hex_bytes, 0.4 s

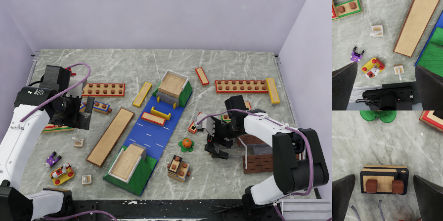R 209 947 432, -50 86 8, 16 0 99, 86. L -272 785 430, 5 91 41, 99 1 -15, 86. Camera 974, 3 85 52, 100 -3 0

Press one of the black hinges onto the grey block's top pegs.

8057FE8008008008000007FB8007FF800800800020
